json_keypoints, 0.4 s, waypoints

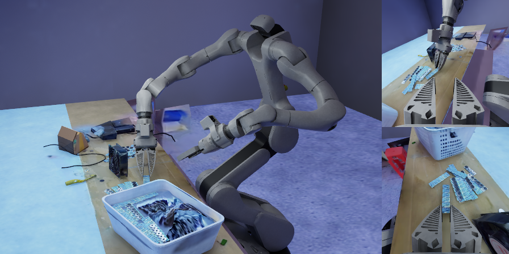R 600 118 27, 14 52 -84, 97 -23 1, 25. L 458 222 128, 51 -61 -60, -84 -52 -18, 60. Camera 969 1685 823, -32 -88 -34, -94 34 0
{"right": {"points": [583.9, 55.2, 127.7, 578.3, 123.1, 26.4, 621.9, 112.8, 27.0]}, "left": {"points": [396.2, 295.5, 200.2, 424.0, 201.0, 120.9, 491.1, 242.7, 135.2]}}

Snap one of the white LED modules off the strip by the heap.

{"right": {"points": [543.6, -66.1, 141.8, 563.5, 9.8, 50.4, 582.8, 5.2, 53.0]}, "left": {"points": [489.0, 201.5, 198.4, 487.4, 117.2, 104.1, 563.7, 132.2, 123.4]}}
